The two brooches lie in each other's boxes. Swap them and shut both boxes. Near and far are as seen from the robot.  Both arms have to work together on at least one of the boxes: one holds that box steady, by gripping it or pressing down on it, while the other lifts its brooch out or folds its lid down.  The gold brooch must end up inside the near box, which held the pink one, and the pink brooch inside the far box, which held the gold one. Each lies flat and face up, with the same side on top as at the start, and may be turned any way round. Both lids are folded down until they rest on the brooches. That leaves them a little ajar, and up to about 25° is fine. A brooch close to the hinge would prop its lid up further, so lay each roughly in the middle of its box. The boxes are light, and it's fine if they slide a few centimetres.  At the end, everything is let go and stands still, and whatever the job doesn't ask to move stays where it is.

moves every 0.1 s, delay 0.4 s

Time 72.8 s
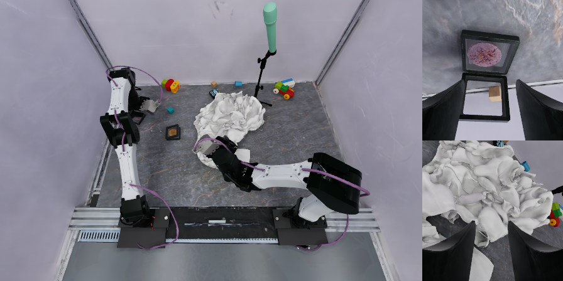C560 R504675354473524593565433536039 L393700407495600503477501403061

L499503501
L500505500
L500508499
L501509499
L501508499
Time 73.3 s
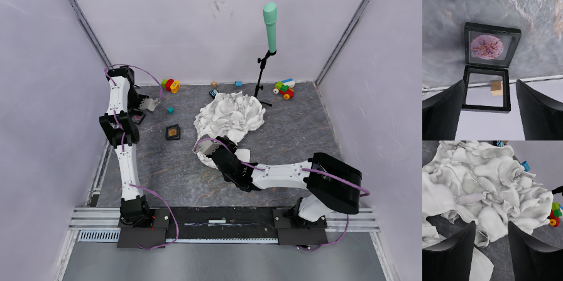C560 R504675354473524593565433536039 L393698408494600505477503403061

L501508499
L501508499
L501508499
L501507499
L501506500
L501504501
L500503501
L501503501
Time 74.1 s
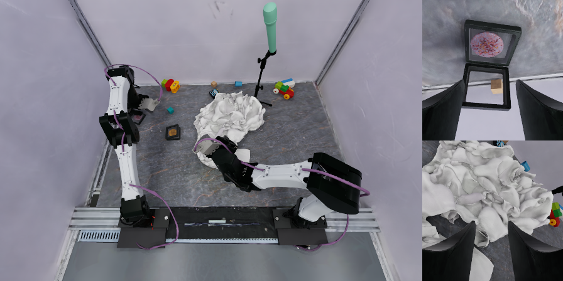C560 R504675354473524593565433536039 L392698408494600504477503403061

L501503501
L500501501
hold
L500497501
L500496501
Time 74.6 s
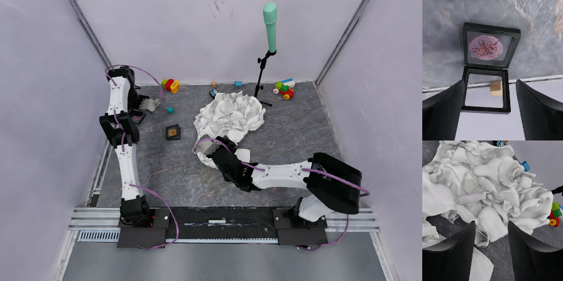C560 R504675354473524593565433536039 L393699407494600503477502403061

L500496501
L500496500
L501496500
L500496500
L500487501502502502478
